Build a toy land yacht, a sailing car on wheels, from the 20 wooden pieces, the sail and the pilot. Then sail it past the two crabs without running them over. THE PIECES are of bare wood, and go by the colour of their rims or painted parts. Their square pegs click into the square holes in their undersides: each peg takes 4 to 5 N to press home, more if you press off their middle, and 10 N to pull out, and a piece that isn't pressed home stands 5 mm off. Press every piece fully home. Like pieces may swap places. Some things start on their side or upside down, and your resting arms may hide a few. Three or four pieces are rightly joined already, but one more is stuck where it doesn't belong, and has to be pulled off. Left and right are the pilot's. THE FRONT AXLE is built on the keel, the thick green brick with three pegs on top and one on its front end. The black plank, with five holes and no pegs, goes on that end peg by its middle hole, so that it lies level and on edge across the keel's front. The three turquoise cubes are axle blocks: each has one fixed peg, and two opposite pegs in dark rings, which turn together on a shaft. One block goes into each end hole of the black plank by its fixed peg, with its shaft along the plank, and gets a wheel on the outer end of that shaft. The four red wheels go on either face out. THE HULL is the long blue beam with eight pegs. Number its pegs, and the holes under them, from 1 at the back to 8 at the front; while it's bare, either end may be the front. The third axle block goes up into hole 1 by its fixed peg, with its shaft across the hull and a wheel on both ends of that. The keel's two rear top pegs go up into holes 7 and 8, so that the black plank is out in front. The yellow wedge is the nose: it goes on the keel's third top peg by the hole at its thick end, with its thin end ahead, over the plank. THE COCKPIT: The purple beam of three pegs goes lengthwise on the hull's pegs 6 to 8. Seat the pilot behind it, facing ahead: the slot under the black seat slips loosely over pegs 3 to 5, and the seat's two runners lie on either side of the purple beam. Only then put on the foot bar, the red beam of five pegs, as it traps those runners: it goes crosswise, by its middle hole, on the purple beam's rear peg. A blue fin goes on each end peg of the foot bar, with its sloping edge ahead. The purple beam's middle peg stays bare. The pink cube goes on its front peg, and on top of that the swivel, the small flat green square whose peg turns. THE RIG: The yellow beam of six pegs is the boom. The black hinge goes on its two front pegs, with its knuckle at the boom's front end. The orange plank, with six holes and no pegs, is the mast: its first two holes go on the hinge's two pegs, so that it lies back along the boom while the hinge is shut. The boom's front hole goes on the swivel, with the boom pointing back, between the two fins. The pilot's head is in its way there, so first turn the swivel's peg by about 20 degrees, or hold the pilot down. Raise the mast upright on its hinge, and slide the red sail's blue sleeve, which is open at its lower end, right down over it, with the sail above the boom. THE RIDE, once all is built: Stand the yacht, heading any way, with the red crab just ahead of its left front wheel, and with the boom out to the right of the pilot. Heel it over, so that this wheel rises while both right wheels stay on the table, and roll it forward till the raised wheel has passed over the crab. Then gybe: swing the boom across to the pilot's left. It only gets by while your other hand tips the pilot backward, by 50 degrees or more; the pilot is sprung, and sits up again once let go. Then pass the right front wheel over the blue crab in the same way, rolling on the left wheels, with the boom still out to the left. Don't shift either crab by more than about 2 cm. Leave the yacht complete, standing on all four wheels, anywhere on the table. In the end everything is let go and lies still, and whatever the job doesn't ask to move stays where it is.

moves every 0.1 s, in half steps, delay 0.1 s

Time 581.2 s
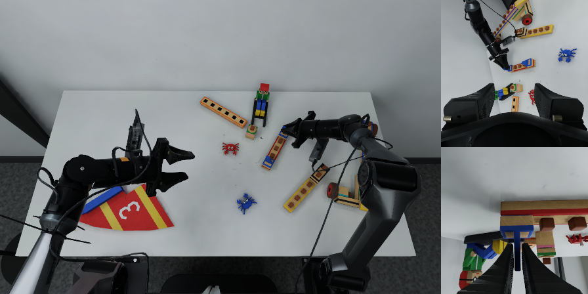C565 R559706364440571537447499415012 L479650306580551531474576441052

R501484506
R501484506
R501484506
R501486506
R501486506
R501488506
R501490506
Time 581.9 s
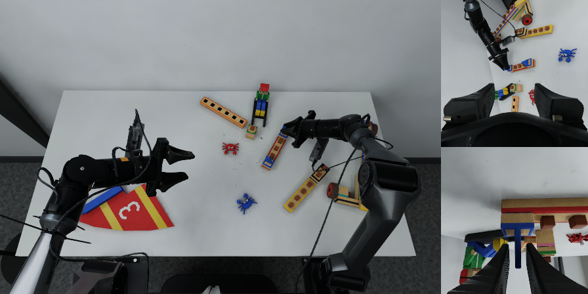C565 R559706364440571537447499415017 L479650306580551531474576441052

R501490506
R501490506
R501490506
R501490506
R500492504
R500494500
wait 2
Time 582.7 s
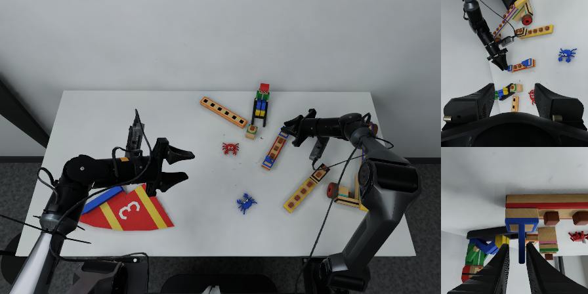C565 R559704365440570538447501415017 L479650306580551531474576441052

hold
hold
R520488482497498499500
R541476464495498498500
R534470465500488487500
R521474473505478478500
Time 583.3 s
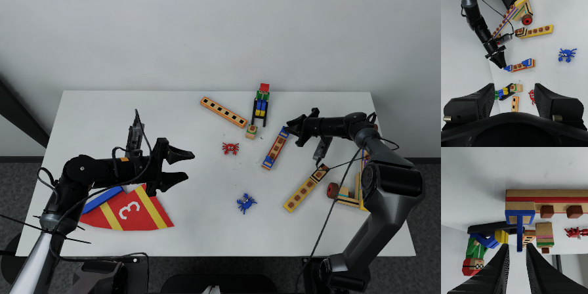C565 R561701363440571538449502414017 L479650306580551531474576441052

R502482486512472473500
R491484495515468469500
R487486501516468468534
R486486504518466468534
R490488507520466467520
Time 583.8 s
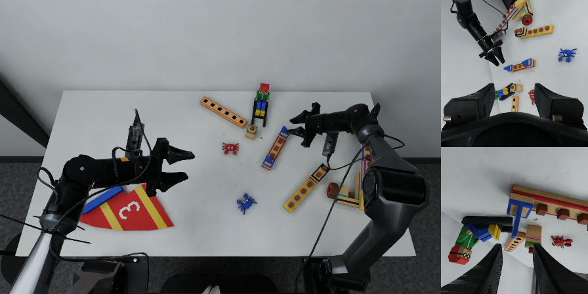C565 R561695362446578533467517407040 L479650306580551531474576441052

R491488509520466467500
R492488510520466467500
R493488514521468464500
R494490516521468464500
R495490518521468464500
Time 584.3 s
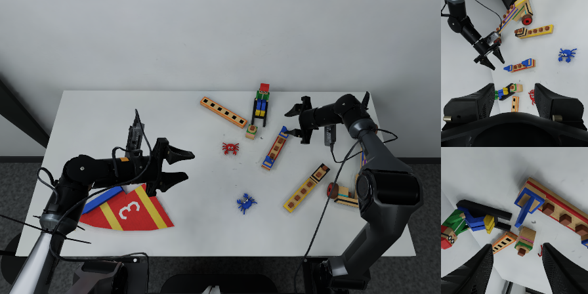C565 R557692363455584531495532405051 L479650306580551531474576441052

R496490520522468466500
R497490521522468466500
R496490524523468463500
R495490527523468463500
R494492529523468463500
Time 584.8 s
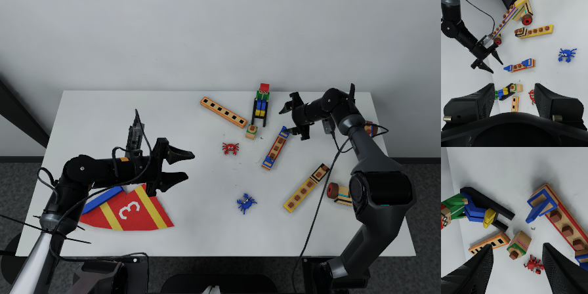C565 R554690365467589531524540412051 L479650306580551531474576441052

R494494531521466464500
R493498532521466464500
R491504533520466462500
R490510531518468463500
R487510534518468463500
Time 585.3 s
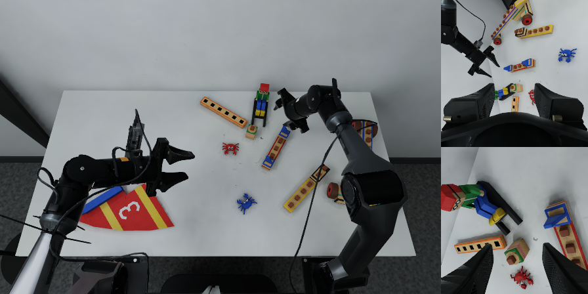C565 R550687369480591537553542426051 L479650306580551531474576441052

R485512535516466464500
R484512536516466464500
R482516537516466464500
R479518536516464464500
R477520537516464462500
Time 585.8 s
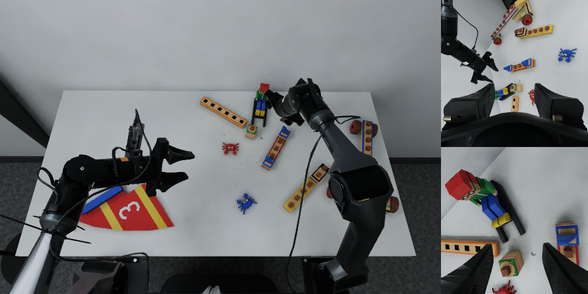C565 R545688373492591541576532444051 L479650306580551531474576441052

R475520536516464462500
R472524535514464463500
R469526534514464463500
R469530534513464466500
R471532533510468469500
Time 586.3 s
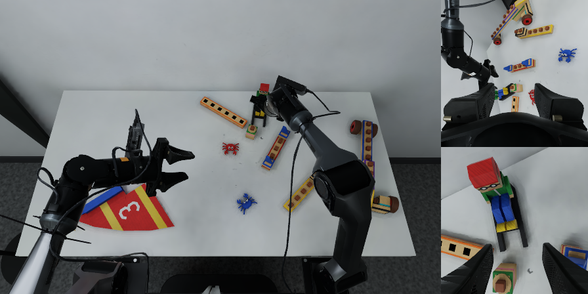C565 R539692377503588547593515466051 L479650306580551531474576441052

R478524528510476478500
R486524526507484486500
R492522526505490491500
R494524525504492494500
R495524522505492496500
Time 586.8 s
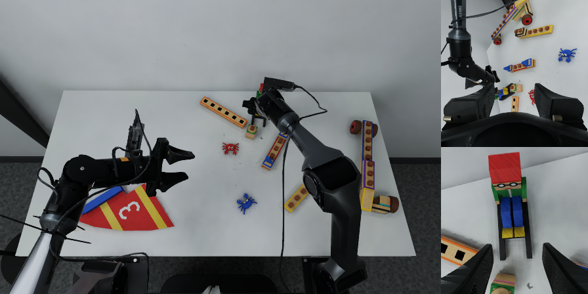C565 R536697380508587549597505477051 L479650306580551531474576441052

R496524520505492496500
R497522521505492496500
R497522521505492496500
R498518519505494496500
R497512517505494498500
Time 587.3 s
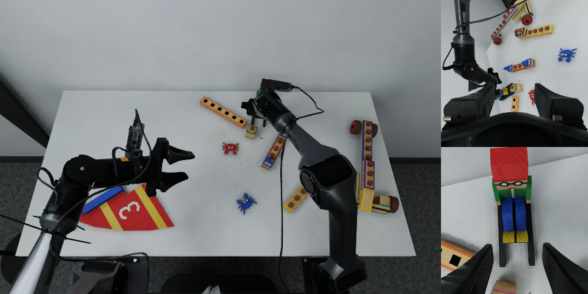C565 R535701381508586550598503479051 L479650306580551531474576441052

R498508514505496498500
R498506514505496498500
R499506512
R497506512
R496508511
